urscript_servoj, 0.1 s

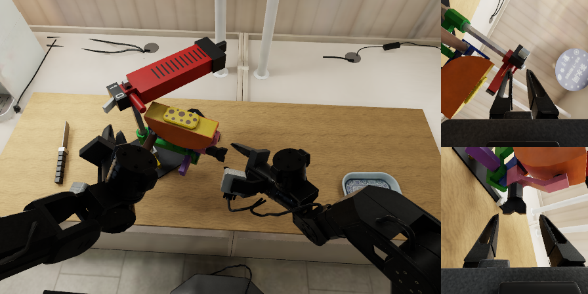R joints 37 124 -42 -58 10 -59, 382 -7 179, 65 69 -33, 60 -19 77, 55. L joints -41 94 -48 -9 58 -153, 337 216 322, 90 35 -26, 3 55 84, 19. Camera 40 -6 774, 53 4 -85, 7 -100 0
servoj([0.6413, 2.1624, -0.7403, -1.0097, 0.1688, -1.0297]) # right
rq_move(101) # right
servoj([-0.7151, 1.6370, -0.8327, -0.1576, 1.0101, -2.6636]) # left
rq_move(203) # left

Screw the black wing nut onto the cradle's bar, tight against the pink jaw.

servoj([0.6697, 2.2378, -0.6445, -1.2712, 0.1076, -1.1245]) # right
rq_move(98) # right
